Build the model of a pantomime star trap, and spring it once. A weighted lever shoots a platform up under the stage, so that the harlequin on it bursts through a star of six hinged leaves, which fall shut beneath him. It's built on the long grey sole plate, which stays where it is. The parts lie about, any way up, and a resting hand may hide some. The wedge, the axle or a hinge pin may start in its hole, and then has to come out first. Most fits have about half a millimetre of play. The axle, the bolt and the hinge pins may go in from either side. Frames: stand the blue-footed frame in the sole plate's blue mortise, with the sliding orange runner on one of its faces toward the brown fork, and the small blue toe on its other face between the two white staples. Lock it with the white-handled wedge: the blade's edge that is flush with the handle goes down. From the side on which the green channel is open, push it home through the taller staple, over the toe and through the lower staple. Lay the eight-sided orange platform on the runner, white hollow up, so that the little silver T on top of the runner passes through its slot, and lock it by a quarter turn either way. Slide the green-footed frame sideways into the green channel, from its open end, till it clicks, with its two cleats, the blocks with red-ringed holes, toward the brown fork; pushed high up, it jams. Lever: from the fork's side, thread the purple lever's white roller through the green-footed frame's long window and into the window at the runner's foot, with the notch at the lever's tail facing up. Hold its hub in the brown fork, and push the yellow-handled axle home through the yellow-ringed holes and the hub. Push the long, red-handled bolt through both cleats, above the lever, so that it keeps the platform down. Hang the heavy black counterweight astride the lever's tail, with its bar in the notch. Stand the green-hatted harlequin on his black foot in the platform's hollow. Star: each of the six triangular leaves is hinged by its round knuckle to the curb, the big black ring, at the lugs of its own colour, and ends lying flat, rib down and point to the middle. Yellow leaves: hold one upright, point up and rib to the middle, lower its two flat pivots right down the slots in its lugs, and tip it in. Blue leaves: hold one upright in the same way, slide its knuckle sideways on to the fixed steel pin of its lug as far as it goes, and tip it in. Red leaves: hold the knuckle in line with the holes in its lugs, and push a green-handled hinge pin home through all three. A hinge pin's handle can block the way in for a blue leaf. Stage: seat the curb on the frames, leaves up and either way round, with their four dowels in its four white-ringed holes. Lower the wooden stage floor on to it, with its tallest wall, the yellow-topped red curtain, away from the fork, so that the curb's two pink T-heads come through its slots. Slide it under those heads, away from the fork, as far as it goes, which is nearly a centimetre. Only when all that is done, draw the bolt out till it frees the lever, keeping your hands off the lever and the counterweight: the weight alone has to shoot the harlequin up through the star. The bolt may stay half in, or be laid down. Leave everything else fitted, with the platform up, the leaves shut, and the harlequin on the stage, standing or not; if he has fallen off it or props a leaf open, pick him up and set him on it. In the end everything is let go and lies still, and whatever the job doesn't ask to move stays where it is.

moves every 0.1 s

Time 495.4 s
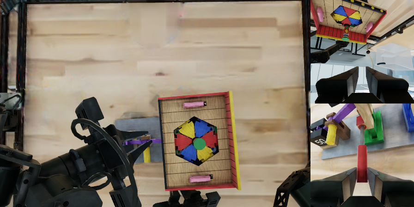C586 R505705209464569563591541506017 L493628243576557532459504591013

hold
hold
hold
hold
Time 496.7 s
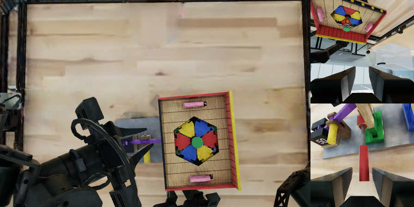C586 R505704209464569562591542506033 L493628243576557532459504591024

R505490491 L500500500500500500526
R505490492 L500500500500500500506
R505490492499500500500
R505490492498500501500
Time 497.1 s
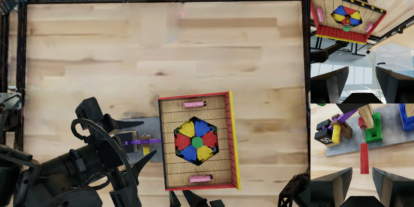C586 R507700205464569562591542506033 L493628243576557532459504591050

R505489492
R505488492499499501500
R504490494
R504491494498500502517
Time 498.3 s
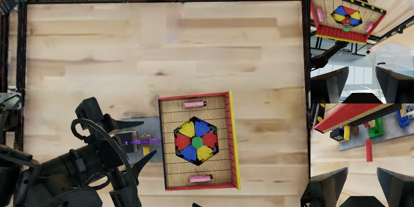C586 R511686197456571555586550504050 L493628243576557532459504591050

R504489497497499503500
R505487496496499503500
R505488496497499503500
R504490497497499503500
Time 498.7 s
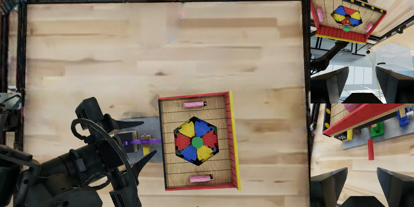C586 R513682196453572551585553503050 L493628243576557532459504591050

R504491497497499503500
R503492497497499502500
R503492497
R503493498498499502500
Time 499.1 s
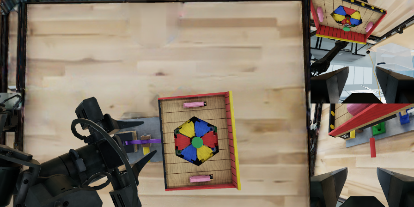C586 R514678195450572548583556502050 L493628243576557532459504591050

R502495498
R502497500
R502495499499500501500
R503495499498499501500
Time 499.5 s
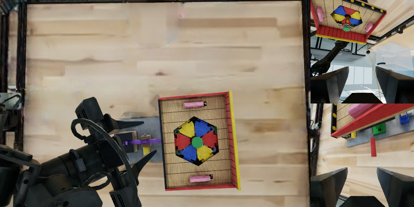C586 R515676194448572546582558501050 L493628243576557532459504591050

R503495499
R502496499499500501500
R502496499499500501500
R502496500499499501500
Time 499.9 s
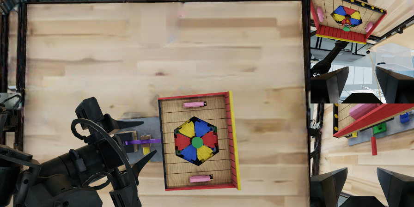C586 R516674194447572544581559501050 L493628243576557532459504591050

R502496499498499502500
R502496499
R502496499
R502495499499500501500
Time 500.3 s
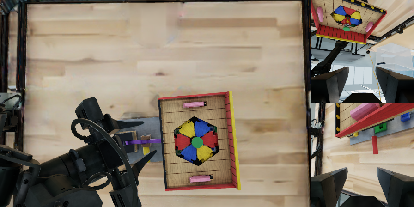C586 R516672193445572542580560500050 L493628243576557532459504591050

R502496499498499501500
R502496499
R501497500
hold
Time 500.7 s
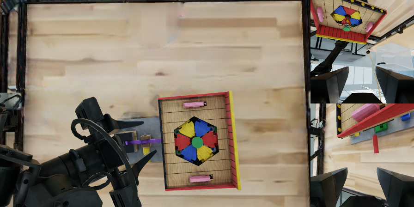C586 R517671193444572541579561499050 L493628243576557532459504591050

hold
hold
hold
hold
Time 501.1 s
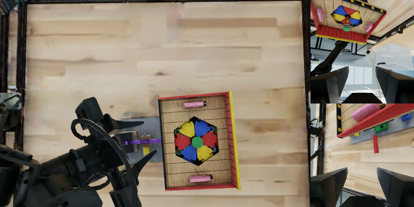C586 R517671193444572541579561499050 L493628243576557532459504591050

hold
hold
hold
hold
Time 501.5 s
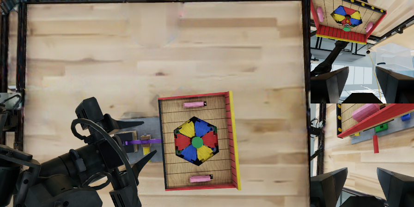C586 R517671193444572541579561499050 L493628243576557532459504591050

hold
hold
hold
hold
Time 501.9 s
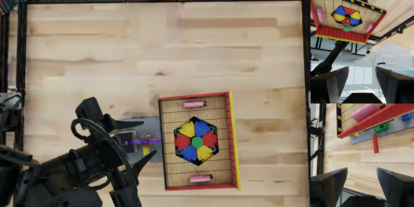C586 R517671193444572541579561499050 L493628243576557532459504591050

done
